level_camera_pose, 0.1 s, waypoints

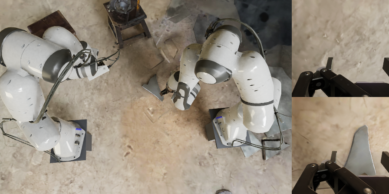R 147 1180 446, -9 99 13, -85 -1 -53, 80. L -342 1087 541, -4 100 4, -85 -1 -52, 89. Camera 1324, -1 95 32, 100 1 0
R537795362491599513415499447080 L414772385496600504415499448089

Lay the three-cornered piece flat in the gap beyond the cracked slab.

R530808357490598517414500448081 L416771381500600500414500449089
